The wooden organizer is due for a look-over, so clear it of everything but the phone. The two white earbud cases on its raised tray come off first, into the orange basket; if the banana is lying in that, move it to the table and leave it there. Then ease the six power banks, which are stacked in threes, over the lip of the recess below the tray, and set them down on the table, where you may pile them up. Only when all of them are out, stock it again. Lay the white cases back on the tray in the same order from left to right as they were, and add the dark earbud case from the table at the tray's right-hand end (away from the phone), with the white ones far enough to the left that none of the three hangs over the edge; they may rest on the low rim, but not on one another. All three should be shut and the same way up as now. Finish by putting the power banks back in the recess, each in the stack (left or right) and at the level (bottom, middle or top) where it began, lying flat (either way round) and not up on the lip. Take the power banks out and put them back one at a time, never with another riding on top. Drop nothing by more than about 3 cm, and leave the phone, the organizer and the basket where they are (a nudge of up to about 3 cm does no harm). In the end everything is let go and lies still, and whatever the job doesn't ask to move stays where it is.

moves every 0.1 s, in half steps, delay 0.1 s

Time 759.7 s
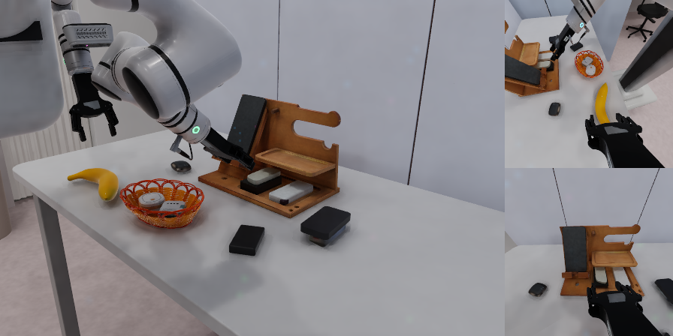C521 R493571449548565559577501437056e481512353 L413564471526591467421500438061e349488470

hold
hold
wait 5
R519518514500496498500
R535530526500492498500
R538526524498492498500
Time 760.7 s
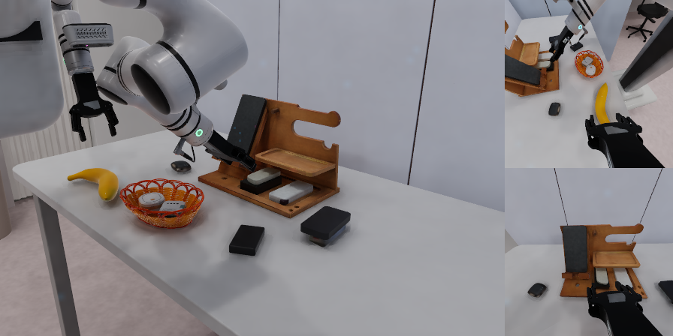C521 R497574451547564561579500439056e483511355 L413564471526591467421500438061e349488470

R526520524
R517520524
R512518521e506488528
R503510517e509488524
R507506514
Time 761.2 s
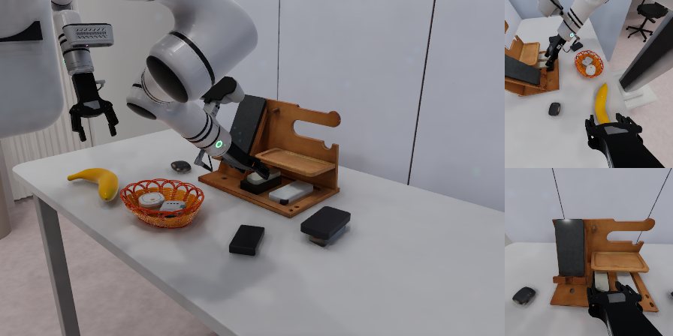C521 R501579456546564561580500440056e485509359 L413564471526591467421500438061e349488470

R508508512
R504508511
R499506512
R502506511e506488520
R500504508e510488519
